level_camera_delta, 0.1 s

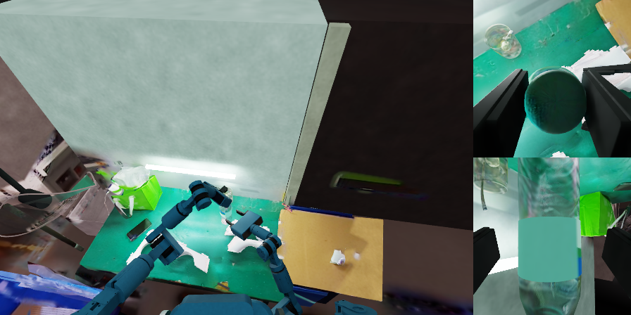R -33 1080 591, -64 43 64, -71 -1 -71, 72. L -71 973 635, 33 87 36, 74 0 -67, 32. Camera 1334, -1 72 69, 100 1 0

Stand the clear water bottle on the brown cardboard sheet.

R490499514500500499500 L500500500500500500488
